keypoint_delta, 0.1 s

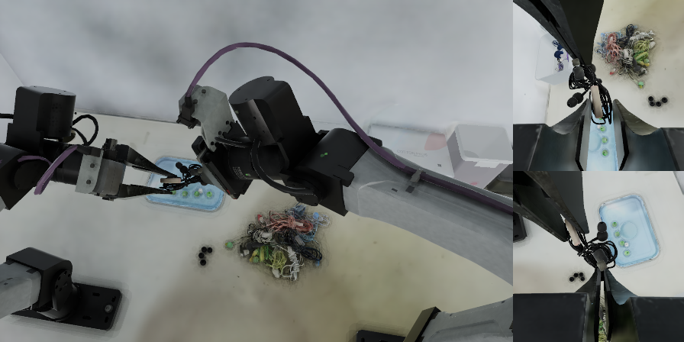R -78 510 315, -76 54 35, 45 5 89, 4. L -144 521 306, 96 26 -6, -18 43 -89, 23. Camera 715, 0 85 53, 100 0 0

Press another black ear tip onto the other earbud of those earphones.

R501498499493497486504499510 L500500500502495510498504491
